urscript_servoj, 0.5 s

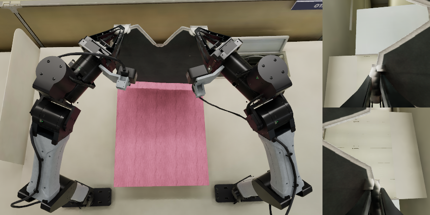R joints 25 92 132 -35 -15 -92, 354 -92 608, 75 65 7, -9 -1 100, 11. L joints -25 94 135 -37 15 92, 364 94 608, 77 -64 7, 9 0 -100, 11. Camera 9 8 1126, 31 -1 -95, -3 -100 0
servoj([0.4449, 1.6010, 2.2962, -0.6184, -0.2682, -1.5971]) # right
rq_move(226) # right
servoj([-0.4338, 1.6435, 2.3500, -0.6380, 0.2637, 1.6109]) # left
rq_move(225) # left

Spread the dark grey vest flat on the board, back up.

servoj([0.4467, 1.6368, 2.3254, -0.6248, -0.2376, -1.6196]) # right
rq_move(255) # right
servoj([-0.4221, 1.6502, 2.3601, -0.6463, 0.2830, 1.6185]) # left
rq_move(255) # left
